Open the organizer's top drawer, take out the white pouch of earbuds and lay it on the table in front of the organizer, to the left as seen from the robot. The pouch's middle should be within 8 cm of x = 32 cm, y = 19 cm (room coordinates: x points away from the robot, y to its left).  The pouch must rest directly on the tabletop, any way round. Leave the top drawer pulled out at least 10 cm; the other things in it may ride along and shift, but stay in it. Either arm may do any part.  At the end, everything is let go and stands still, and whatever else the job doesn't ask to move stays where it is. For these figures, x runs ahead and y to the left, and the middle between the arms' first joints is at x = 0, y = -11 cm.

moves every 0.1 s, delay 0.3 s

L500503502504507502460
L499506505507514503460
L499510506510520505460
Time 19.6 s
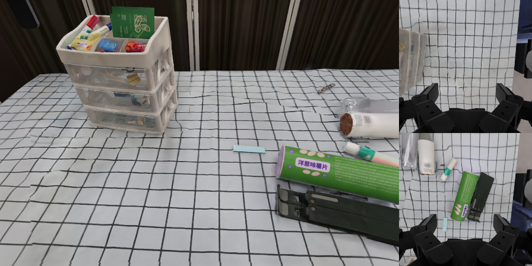C541 R567517314500600500498500400085e566432196 L443519313500600498497498400085e441432196

L499514505512522506460
L500515503512523506460
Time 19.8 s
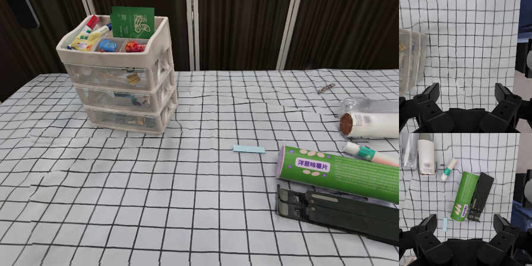C541 R567517314500600500498500400085e566432196 L443519315499600501493501400072e440432196

L500515502513524505460
L499515502513525505468
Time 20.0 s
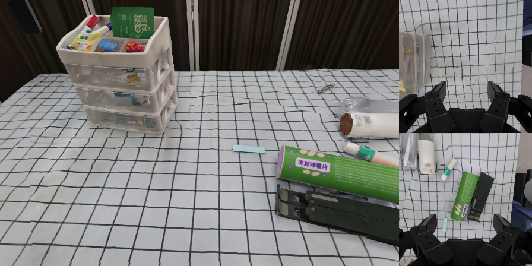C541 R567517314500600500498500400085e566432196 L443520317496600508480507402047e440433194

L499514502513525505478
L499514502513525505488
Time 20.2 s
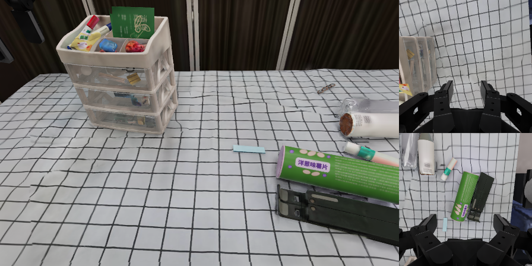C541 R567517314500600500498500400085e566432196 L443522318495599513471511405032e439434192

L500514502513525505500
L501515503513525505500
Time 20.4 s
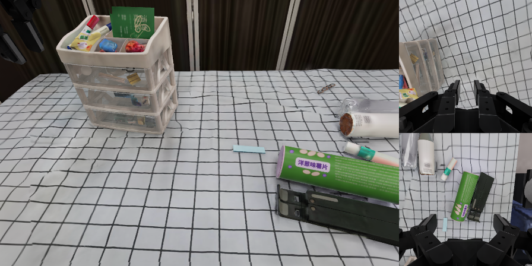C541 R567517314500600500498500400085e566432196 L442523319494598520460516410012e438436190

L502515503512525505500
L502515504512525505500
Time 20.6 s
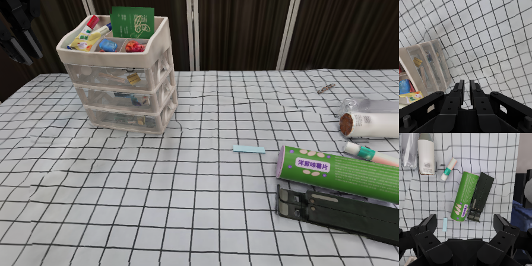C541 R567517314500600500498500400085e566432196 L442525320494596527449520416010e436437188

L502516504512525506500
L502516506512525506500
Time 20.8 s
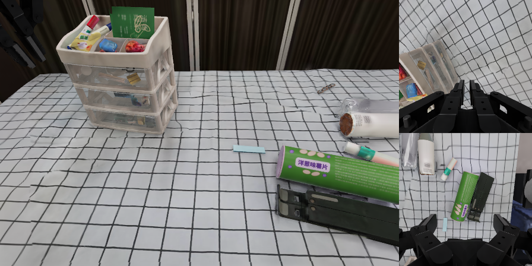C541 R567517314500600500498500400085e566432196 L441527322495593535436524427010e435439186

L506517507512526505500e396530508
L512518509513526503500e404530513
